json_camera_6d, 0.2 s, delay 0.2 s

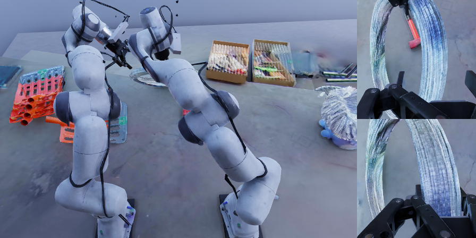R -56 -256 1085, 20 51 83, 3 85 -53, 49. L -233 -303 1077, 67 54 52, -33 83 -45, 86. Camera 1093, -2 -56 -83
{"right": {"position": [-0.056, -0.256, 1.085], "rotation": [0.980, -0.133, -0.151, 0.033, 0.847, -0.530], "gripper": 0.049}, "left": {"position": [-0.233, -0.303, 1.077], "rotation": [0.672, -0.131, -0.729, -0.325, 0.832, -0.449], "gripper": 0.086}}

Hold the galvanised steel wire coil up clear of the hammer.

{"right": {"position": [-0.051, -0.257, 1.096], "rotation": [0.979, -0.132, -0.153, 0.030, 0.844, -0.536], "gripper": 0.010}, "left": {"position": [-0.223, -0.286, 1.084], "rotation": [0.664, -0.133, -0.736, -0.330, 0.831, -0.448], "gripper": 0.086}}
